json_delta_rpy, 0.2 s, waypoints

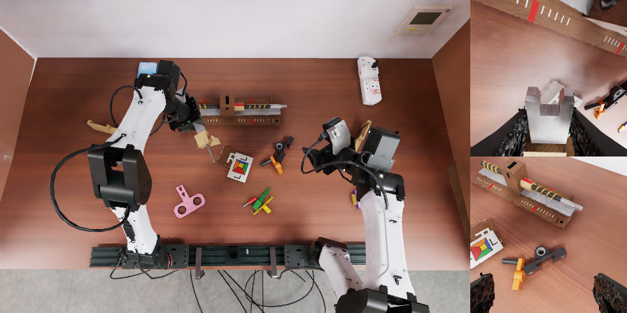R 306 -223 211, 63 46 -63, 56 -83 -4, 70. L 404 126 126, 2 -42 -91, 37 -84 39, 30. Camera 38 5 903, 31 0 -95, 0 -100 0

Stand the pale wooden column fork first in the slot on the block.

{"right": {"position": {"x": 9.0, "y": 23.4, "z": -9.1}, "rotation": {"roll": -3.0, "pitch": -0.7, "yaw": -2.1}, "grip": 0.81}, "left": {"position": {"x": -3.9, "y": -15.5, "z": 17.5}, "rotation": {"roll": -5.8, "pitch": 3.2, "yaw": 7.4}, "grip": 0.00}}
